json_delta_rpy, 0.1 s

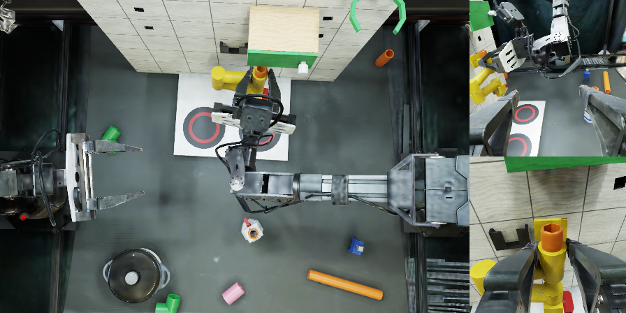R 221 -40 233, 98 -15 -15, -16 -99 -2, 28. L 33 178 267, 8 -100 1, -100 -8 -3, 68. Camera -2 0 949, 9 1 -100, 1 -100 -1

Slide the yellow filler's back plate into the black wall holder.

{"right": {"position": {"x": 4.7, "y": 7.8, "z": 2.2}, "rotation": {"roll": -0.9, "pitch": -1.2, "yaw": 0.9}, "grip": 0.00}}
